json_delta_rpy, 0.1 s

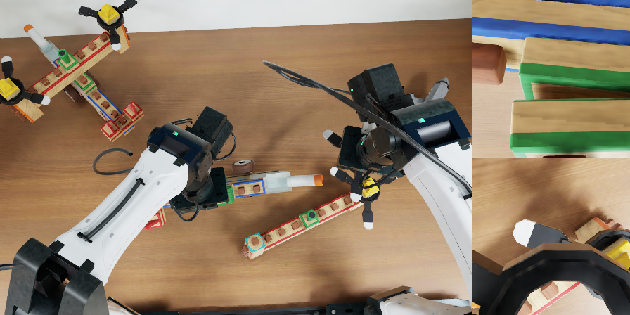R 273 -205 237, 23 -7 -97, -27 -96 0, 55. L 231 78 140, -8 -10 -99, 11 -99 9, 13. Camera 30 27 893, 36 -1 -93, -5 -100 -1

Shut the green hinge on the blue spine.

{"right": {"grip": 0.15}, "left": {"position": {"x": -0.8, "y": 0.0, "z": 0.6}, "rotation": {"roll": -0.1, "pitch": 0.2, "yaw": -0.1}, "grip": 0.00}}
